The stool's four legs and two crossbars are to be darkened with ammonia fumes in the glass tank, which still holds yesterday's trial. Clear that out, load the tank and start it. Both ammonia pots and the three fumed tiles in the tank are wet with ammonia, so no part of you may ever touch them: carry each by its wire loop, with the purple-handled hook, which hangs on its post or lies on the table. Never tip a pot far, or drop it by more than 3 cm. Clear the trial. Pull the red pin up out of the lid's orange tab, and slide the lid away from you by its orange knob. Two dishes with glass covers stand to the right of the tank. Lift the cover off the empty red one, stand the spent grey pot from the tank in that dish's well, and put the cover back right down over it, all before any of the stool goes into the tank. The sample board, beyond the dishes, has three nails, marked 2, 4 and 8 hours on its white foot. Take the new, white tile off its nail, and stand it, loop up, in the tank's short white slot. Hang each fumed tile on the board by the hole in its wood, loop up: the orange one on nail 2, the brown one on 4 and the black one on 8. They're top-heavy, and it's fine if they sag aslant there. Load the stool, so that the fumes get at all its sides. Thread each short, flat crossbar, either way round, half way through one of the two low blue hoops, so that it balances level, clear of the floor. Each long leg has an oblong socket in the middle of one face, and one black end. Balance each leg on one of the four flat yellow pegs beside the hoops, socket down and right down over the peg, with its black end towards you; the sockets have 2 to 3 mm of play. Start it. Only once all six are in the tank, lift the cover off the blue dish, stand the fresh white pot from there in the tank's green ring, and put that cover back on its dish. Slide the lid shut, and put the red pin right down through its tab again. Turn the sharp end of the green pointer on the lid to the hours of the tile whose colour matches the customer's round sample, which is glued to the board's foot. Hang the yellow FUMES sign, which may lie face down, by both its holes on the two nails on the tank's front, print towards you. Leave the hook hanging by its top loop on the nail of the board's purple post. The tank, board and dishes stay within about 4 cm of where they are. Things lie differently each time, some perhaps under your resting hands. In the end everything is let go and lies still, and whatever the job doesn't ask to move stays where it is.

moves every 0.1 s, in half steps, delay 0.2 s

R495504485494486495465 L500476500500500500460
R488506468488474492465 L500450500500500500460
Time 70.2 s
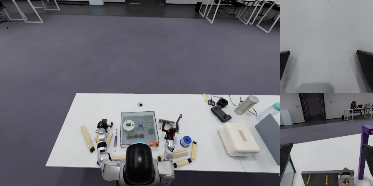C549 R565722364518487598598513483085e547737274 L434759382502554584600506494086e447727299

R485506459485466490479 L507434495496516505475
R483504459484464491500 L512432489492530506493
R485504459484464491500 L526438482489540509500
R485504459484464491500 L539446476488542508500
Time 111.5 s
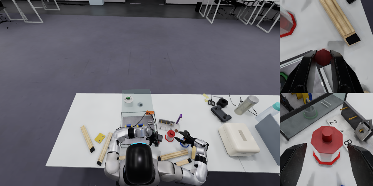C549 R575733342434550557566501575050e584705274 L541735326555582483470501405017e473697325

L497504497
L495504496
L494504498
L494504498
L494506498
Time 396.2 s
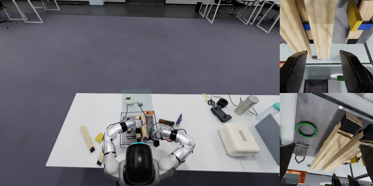C549 R525737341486594531409500458079e574685312 L502737367498589546400501493041e462690325

L503500497
hold
hold
hold
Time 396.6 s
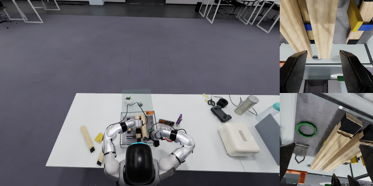C549 R525737341486594531409500458079e574685312 L502737367498589546400501493041e462690325

R525492516505504494500 L478496486497502500519
R549484532509508489500 L455490472497506500519
R569478543513510485500 L443488462496510502510
R546486529509506489500 L472494468496510502500
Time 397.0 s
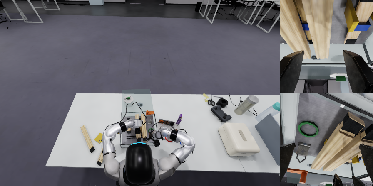C549 R527736342488594533409503459079e574684312 L499736366498589545400502493054e460689324

R545484531511508491500 L475486468494510500500
R553480537512510489500 L462478465494510500500
R569474546516512485500 L446468459494510500500
R546484532511508491500 L471480470496510499500e465472476
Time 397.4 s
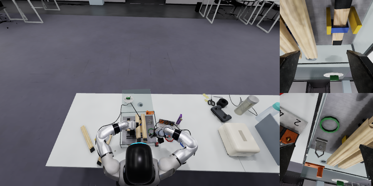C549 R537734347496592539407512464079e576682309 L490734361499590544400500496059e450687321

R546484532511508491500 L471482470496512499500e467472471
R555478537512510489500 L457486464494512500500
R572474545516512485500 L441484455493512502500
R549480532512508489500 L470490467494512500500
